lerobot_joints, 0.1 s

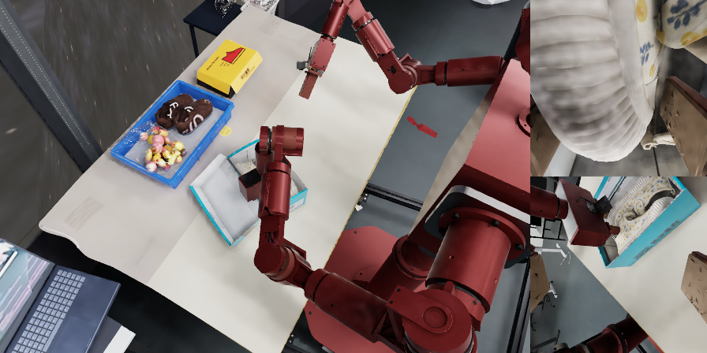R joints 155 -99 -70 -61 32 123 -5, 483 -111 266, -4 75 -66, 37 -60 -71, 74. L joints 24 97 -18 -61 -59 95 -38, 461 129 57, -1 0 -100, -41 -91 1, 48. Camera 159 593 1062, 29 -44 -85, -84 -54 -1
{"right_j1.pos": 154.5, "right_j2.pos": -98.8, "right_j3.pos": -69.5, "right_j4.pos": -61.4, "right_j5.pos": 31.9, "right_j6.pos": 123.2, "right_j7.pos": -5.4, "right_grip.pos": 100, "left_j1.pos": 24.1, "left_j2.pos": 96.7, "left_j3.pos": -18.3, "left_j4.pos": -61.1, "left_j5.pos": -59.1, "left_j6.pos": 95.1, "left_j7.pos": -38.0, "left_grip.pos": 65}

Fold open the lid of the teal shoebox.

{"right_j1.pos": 154.5, "right_j2.pos": -98.8, "right_j3.pos": -69.5, "right_j4.pos": -61.4, "right_j5.pos": 31.9, "right_j6.pos": 123.2, "right_j7.pos": -5.4, "right_grip.pos": 100, "left_j1.pos": 23.7, "left_j2.pos": 96.6, "left_j3.pos": -17.1, "left_j4.pos": -60.2, "left_j5.pos": -60.4, "left_j6.pos": 94.3, "left_j7.pos": -37.9, "left_grip.pos": 65}
